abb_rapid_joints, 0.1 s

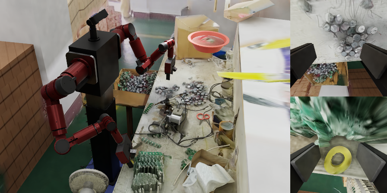R joints 122 -59 41 104 31 -83 -145, 397 -391 22, 36 10 -93, 26 -97 0, 61. L joints -114 -89 107 -117 -10 140 -24, 373 443 127, 0 3 -100, 2 -100 -3, 78. Camera 877 -1470 1276, -29 77 -56, 94 35 0
T_ROB_R: MoveAbsJ [121.8,-59.4,41.0,103.8,31.4,-83.0,-145.4], vmax, fine, tool0;
T_ROB_R: g_MoveTo 61.3;
T_ROB_L: MoveAbsJ [-114.1,-88.7,107.1,-117.2,-10.0,139.9,-23.7], vmax, fine, tool0;
T_ROB_L: g_MoveTo 77.7;

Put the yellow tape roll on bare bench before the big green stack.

T_ROB_R: MoveAbsJ [122.3,-59.7,40.9,103.4,31.6,-83.1,-145.4], vmax, fine, tool0;
T_ROB_R: g_MoveTo 60.3;
